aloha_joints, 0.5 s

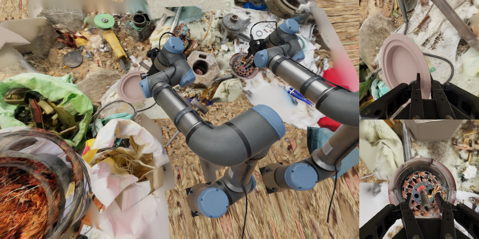R joints -85 -117 -93 -56 100 -86, 656 -243 69, 6 18 -98, 100 0 6, 55. L joints -74 -114 -97 -54 113 16, 612 354 85, -4 39 -92, -1 -92 -39, 17. Camera 143 426 1051, 25 -18 -95, -24 -96 12
[-1.292, -1.998, -1.690, -0.942, 1.967, 0.285, 0.20, -1.487, -2.043, -1.627, -0.974, 1.753, -1.499, 0.62]

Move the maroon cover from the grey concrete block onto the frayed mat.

[-1.328, -2.076, -1.767, -0.767, 2.092, 0.255, 0.00, -1.486, -2.046, -1.626, -0.974, 1.753, -1.498, 0.62]
